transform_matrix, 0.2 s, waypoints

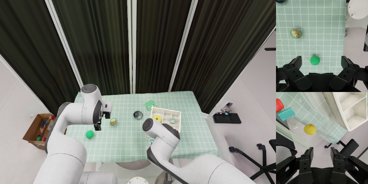R 233 -211 246, 4 -59 -80, 65 -60 47, 38. L 335 256 318, 2 2 -100, -100 -1 -2, 85. Camera -112 49 1133, 65 -3 -76, -1 -100 2
right matrix: 0.761 0.648 0.040 0.233 0.539 -0.596 -0.595 -0.211 -0.361 0.474 -0.803 0.246; gripper: 0.038
left matrix: 0.006 -1.000 0.023 0.335 -1.000 -0.006 0.015 0.256 -0.015 -0.023 -1.000 0.318; gripper: 0.085

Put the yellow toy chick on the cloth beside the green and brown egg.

right matrix: 0.737 0.675 -0.039 0.241 0.598 -0.678 -0.428 -0.202 -0.315 0.292 -0.903 0.242
